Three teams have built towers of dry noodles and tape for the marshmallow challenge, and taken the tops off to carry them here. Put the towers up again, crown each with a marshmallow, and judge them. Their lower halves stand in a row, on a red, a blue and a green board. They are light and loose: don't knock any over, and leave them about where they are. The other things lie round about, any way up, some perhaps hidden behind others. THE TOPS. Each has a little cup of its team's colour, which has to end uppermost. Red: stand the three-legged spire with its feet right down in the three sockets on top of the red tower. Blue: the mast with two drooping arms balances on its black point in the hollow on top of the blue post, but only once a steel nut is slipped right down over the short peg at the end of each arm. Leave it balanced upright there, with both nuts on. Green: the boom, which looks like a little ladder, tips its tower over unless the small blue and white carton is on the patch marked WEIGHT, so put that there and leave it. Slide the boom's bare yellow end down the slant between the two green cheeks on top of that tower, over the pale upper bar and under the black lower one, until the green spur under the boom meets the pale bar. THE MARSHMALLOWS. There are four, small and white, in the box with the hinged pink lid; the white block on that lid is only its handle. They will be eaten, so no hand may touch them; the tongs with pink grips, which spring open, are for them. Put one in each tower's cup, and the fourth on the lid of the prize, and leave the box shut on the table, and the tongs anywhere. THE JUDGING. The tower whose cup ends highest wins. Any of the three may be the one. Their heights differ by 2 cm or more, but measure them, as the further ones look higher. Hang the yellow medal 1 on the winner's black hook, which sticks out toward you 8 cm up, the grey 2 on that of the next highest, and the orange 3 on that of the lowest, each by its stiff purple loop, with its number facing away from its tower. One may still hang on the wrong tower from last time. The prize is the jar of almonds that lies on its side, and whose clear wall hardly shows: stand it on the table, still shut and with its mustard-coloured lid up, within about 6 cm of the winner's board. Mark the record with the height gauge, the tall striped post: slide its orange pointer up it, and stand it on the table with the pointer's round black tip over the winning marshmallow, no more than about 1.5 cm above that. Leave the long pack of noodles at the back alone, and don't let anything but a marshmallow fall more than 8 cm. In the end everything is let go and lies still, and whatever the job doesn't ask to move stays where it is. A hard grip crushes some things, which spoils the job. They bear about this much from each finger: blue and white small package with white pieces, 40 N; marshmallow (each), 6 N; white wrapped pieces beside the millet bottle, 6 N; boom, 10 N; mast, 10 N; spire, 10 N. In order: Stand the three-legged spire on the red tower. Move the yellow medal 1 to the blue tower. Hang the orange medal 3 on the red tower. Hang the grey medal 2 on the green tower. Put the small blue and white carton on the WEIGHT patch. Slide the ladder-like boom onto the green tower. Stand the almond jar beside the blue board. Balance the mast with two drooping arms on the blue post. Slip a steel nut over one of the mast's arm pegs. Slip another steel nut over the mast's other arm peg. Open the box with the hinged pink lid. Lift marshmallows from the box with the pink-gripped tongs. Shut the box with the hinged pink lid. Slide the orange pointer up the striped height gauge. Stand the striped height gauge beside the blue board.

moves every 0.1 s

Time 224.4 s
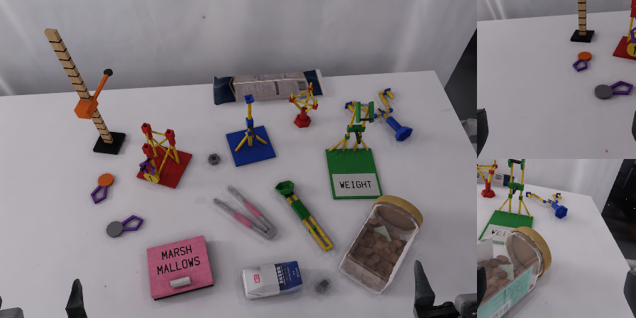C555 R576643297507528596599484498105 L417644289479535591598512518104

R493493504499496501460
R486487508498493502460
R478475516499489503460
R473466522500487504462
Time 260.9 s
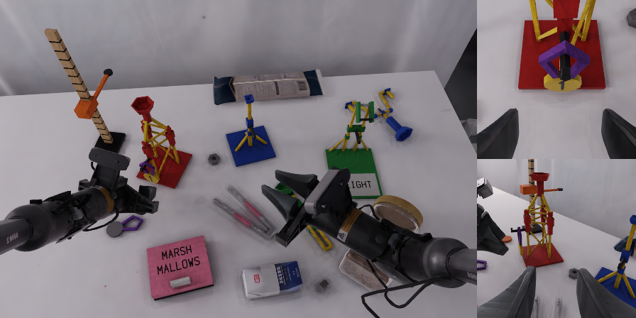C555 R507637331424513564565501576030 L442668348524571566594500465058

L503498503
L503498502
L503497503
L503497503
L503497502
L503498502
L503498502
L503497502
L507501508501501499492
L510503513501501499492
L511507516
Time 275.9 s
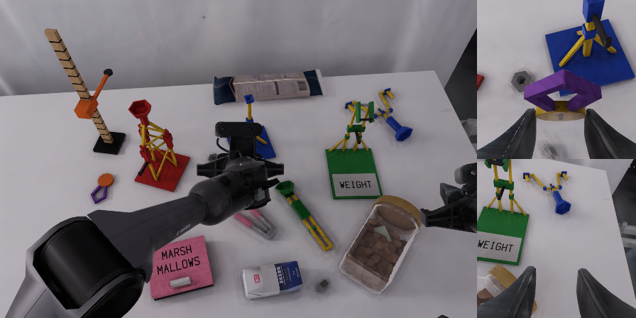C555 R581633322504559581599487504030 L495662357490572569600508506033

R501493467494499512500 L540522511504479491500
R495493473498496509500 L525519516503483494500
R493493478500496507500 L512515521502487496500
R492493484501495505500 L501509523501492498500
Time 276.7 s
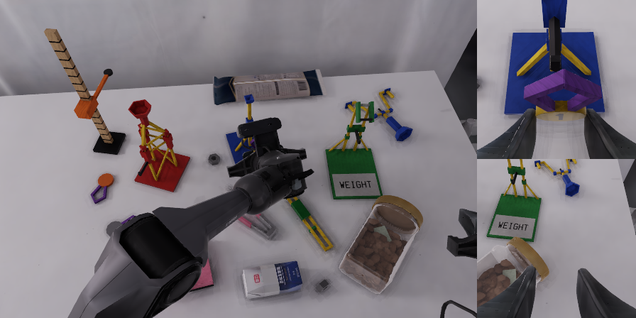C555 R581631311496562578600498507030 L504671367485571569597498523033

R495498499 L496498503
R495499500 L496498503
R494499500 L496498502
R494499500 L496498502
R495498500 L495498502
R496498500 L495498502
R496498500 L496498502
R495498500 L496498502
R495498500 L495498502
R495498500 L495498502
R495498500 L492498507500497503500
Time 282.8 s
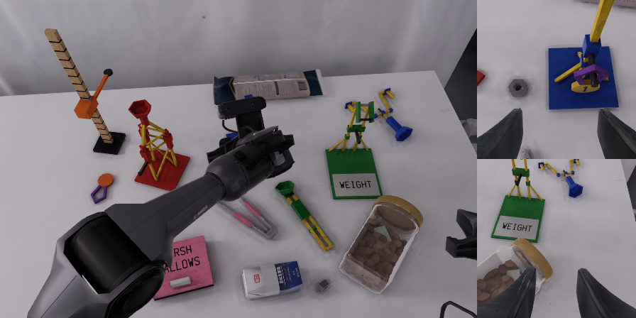C555 R580631310494561579600500508030 L493652361484577562597502522052

L437465475480508502500
L436470474479511500500
L437477474481515499500
L438482474482518498500
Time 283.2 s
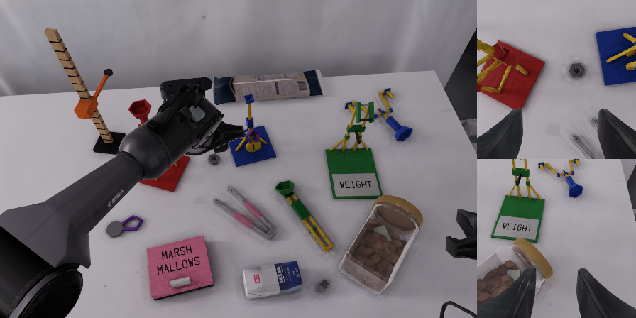C555 R580630310494561579600500508030 L472640353490588547599505511052

L440491477486520497500
L441497479488521496500
L444508484492521495500
L446514490496521493500
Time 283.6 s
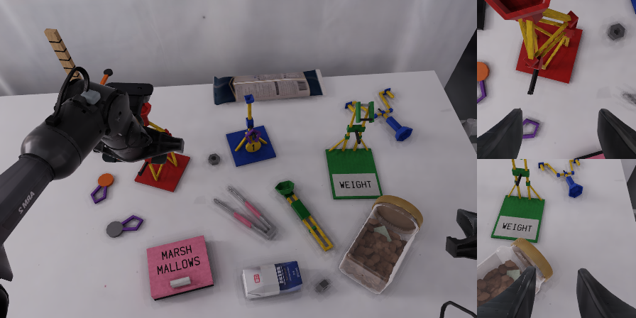C555 R580630310494561579600500508030 L450640345502594535599502490052

L449523496502518492500
L450529501506516492500
L450535504510510493500
L448538506512505495500
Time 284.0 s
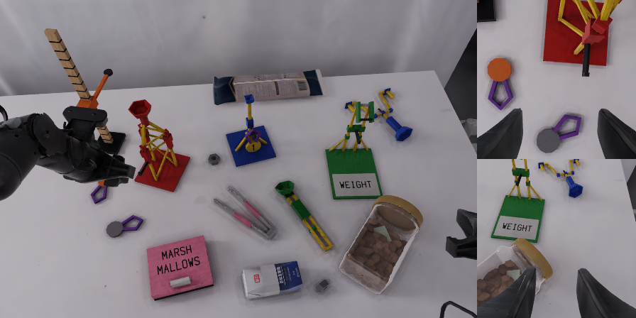C555 R580630310494561579600500508030 L432650343515592537597495474052

L449538505512500498500
L450538504511497501500
L460537505508495502500
L469536506506495503500
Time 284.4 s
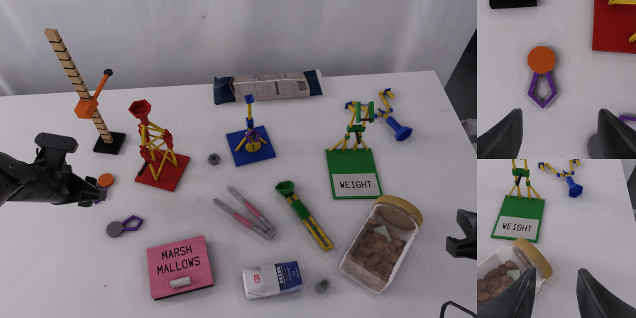C555 R580630310494561579600500508030 L417662343514587547597498475052

L484530509504496501500
L494526511
L499516508
L500509505
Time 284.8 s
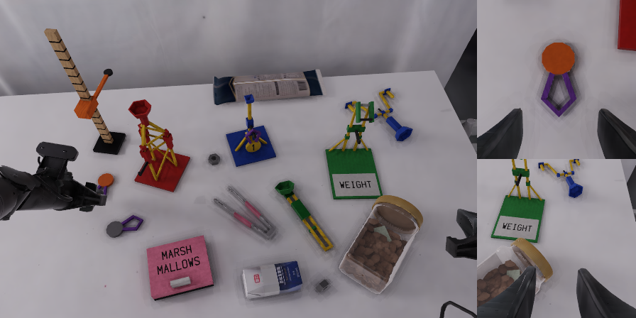C555 R580630310494561579600500508030 L414669345512586549597500478052

L500504503
L500503502
L500503502
L500503502
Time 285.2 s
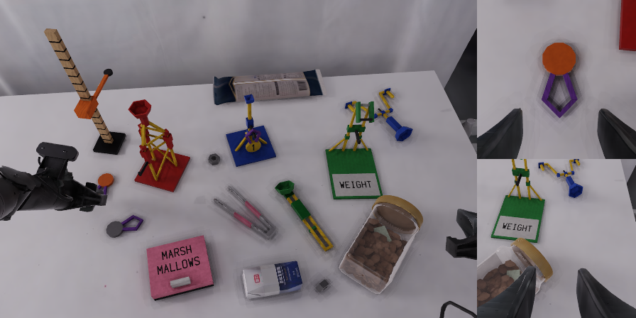C555 R580630310494561579600500508030 L414669345512586549598499478052

L500503501
L501501501
hold
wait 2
L502508504
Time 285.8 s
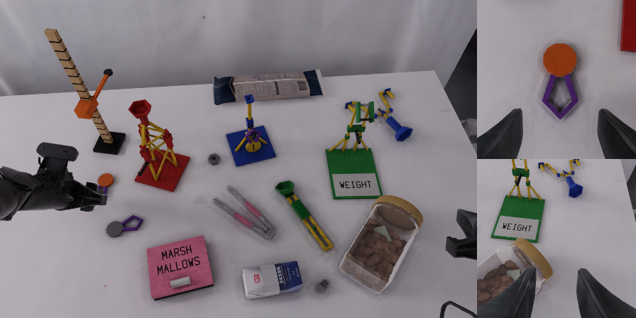C555 R580630310494561579600500508030 L414670346512586550598499479052

L502514508
L503514509
L503511510
L503508510
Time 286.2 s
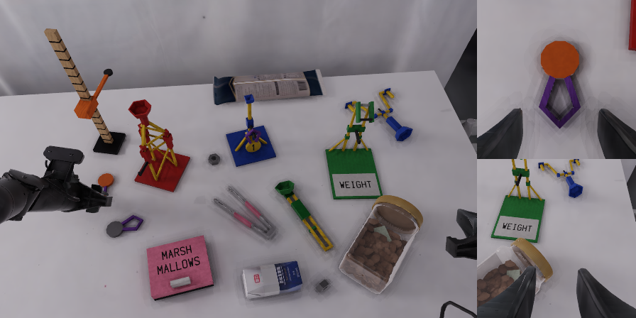C555 R580630310494561579600500508030 L415675347512587549598498479052

L502507509
L502506508
L502503506
L502503507
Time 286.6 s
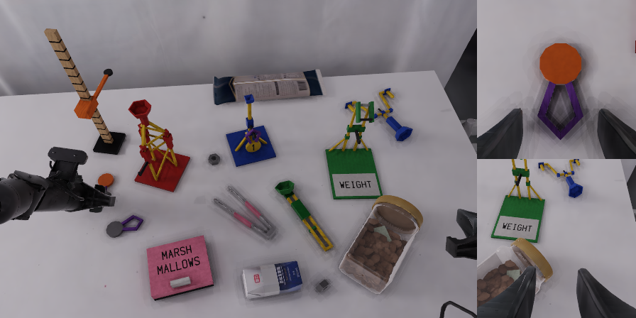C555 R580630310494561579600500508030 L415677349512586549598499479052

L502504507
L502505508
L502503506
L501500505
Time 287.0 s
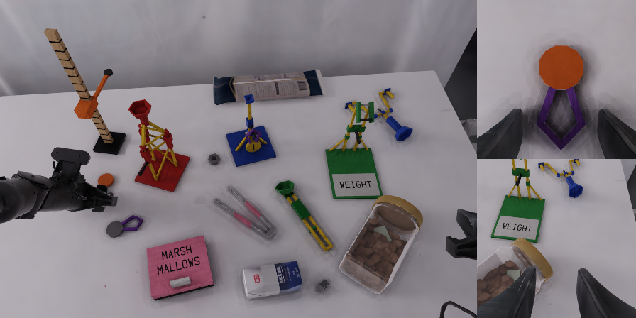C555 R580630310494561579600500508030 L415679350512586549598499479052

L501498504
L501498503
L501498503
L501498503
L501498502
L501498503
L501498503
L501498502
L501498503
L501498503
L501498502
L501498502
L501498502
L501498502
L501498502
L501498502
L501499502
L501499502
L501499502
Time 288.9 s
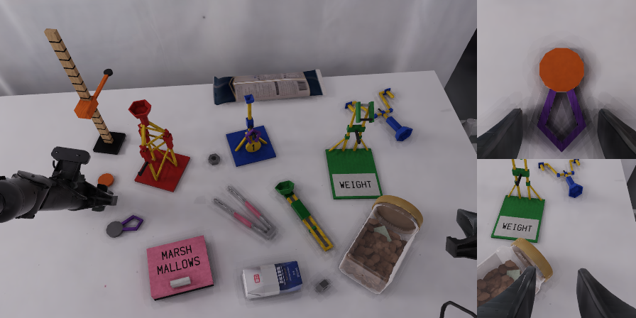C555 R580630310494561579600500508030 L415679350512586549598499479052

L501499502
L501499502
L501499502
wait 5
L501500500500500501495
L500500499499500501495
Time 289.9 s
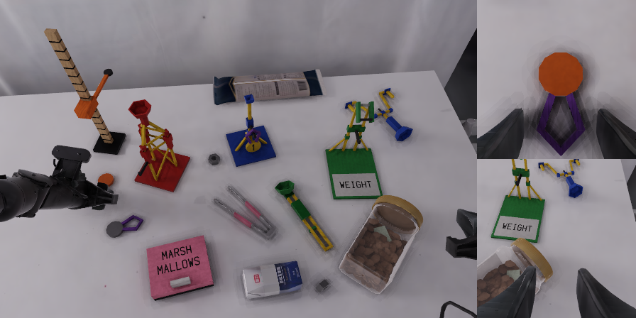C555 R580630310494561579600500508030 L416679351512586550598499479050

L500500499500500500490
L499500499500500500490
L499500500500500500490
L499500499500500500490
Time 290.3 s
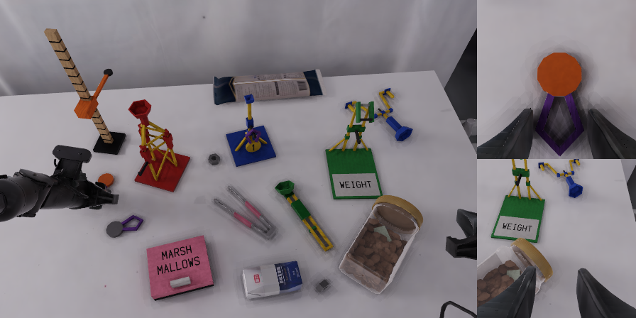C555 R580630310494561579600500508030 L416679351512586550598499479036

L499500499500500500490
L499500499500500500492
L499500499500500500495
L499500499500500500495
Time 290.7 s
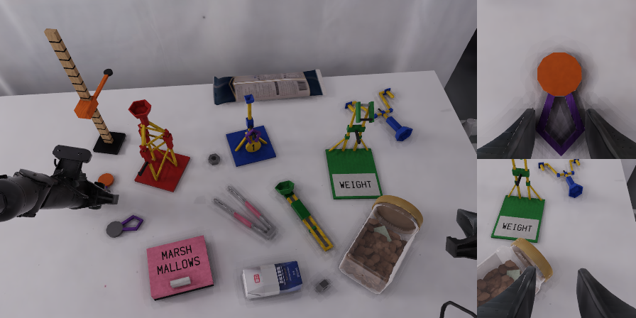C555 R580630310494561579600500508030 L416679351512586550598500478034

L499500499500500500505
hold
hold
hold
R505504505498499495521 L499492499
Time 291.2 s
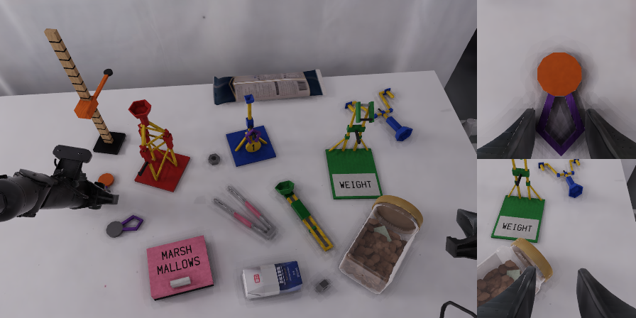C555 R580630310494561579600499508035 L416679351512586550598500478034

R510507511495497490521 L499485499
R517509522494496483511 L502474499499497497500
R522510530493495478500 L505466499499497495500
R519508542496492473500 L514464495498491487500
